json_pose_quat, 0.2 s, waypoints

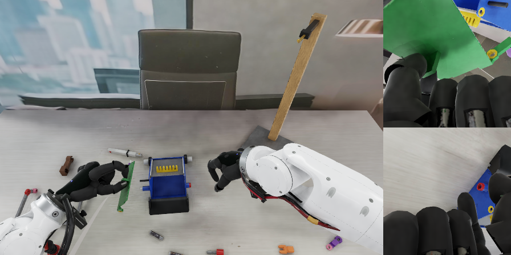R 427 -93 114, -31 50 -80, -93 0 36, 24, tips -17 -131 192, -8 -160 191, -19 -117 104, -8 -115 99, 5 -116 88. L 405 143 175, -2 -99 -17, 99 -4 11, 3, tips -8 151 192, -7 157 185, -13 122 113, 1 121 103, 13 122 90. Camera 90 -16 695, 69 -1 -73, -2 -100 0
{"right": {"position": [0.427, -0.093, 0.114], "rotation": [0.056, -0.637, 0.704, 0.308], "gripper": 0.024, "thumb": [-0.017, -0.131, 0.192], "index": [-0.008, -0.160, 0.191], "middle": [-0.019, -0.117, 0.104], "ring": [-0.008, -0.115, 0.099], "little": [0.005, -0.116, 0.088]}, "left": {"position": [0.405, 0.143, 0.175], "rotation": [0.476, 0.576, 0.504, -0.433], "gripper": 0.003, "thumb": [-0.008, 0.151, 0.192], "index": [-0.007, 0.157, 0.185], "middle": [-0.013, 0.122, 0.113], "ring": [0.001, 0.121, 0.103], "little": [0.013, 0.122, 0.090]}}

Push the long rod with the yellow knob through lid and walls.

{"right": {"position": [0.433, -0.112, 0.110], "rotation": [0.052, -0.639, 0.707, 0.298], "gripper": 0.027, "thumb": [-0.016, -0.132, 0.191], "ring": [-0.009, -0.115, 0.098]}, "left": {"position": [0.407, 0.140, 0.177], "rotation": [0.461, 0.613, 0.486, -0.420], "gripper": 0.000}}
